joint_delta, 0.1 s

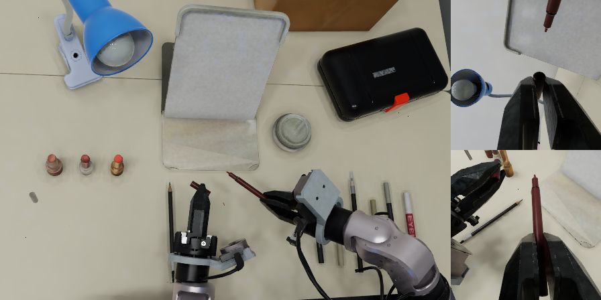R joints -39 -48 13 -25 60 67 14, 297 -41 134, 42 70 -58, 83 -56 -7, 7. L joints -44 32 -83 -22 -5 73 70, 309 60 125, 98 -10 19, 17 -19 -97, 8. Camera 142 206 874, 29 -23 -93, -2 -97 23

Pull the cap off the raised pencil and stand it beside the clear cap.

R500500500500500500500493 L596449615423470494533492
